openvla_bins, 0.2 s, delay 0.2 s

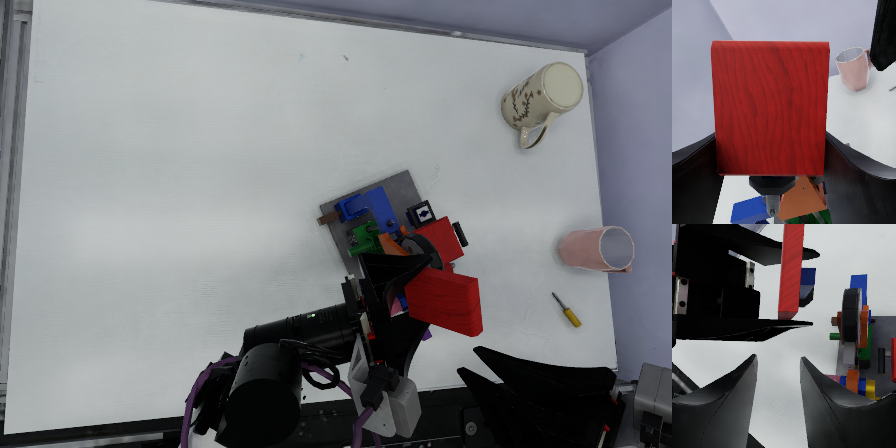R 150 148 408, -67 -73 14, 65 -49 58, 31. L 99 71 428, 97 -25 1, 23 89 39, 64. Camera 700, 23 -12 -97

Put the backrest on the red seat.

128 128 129 129 128 128 99 128 128 128 128 128 128 72
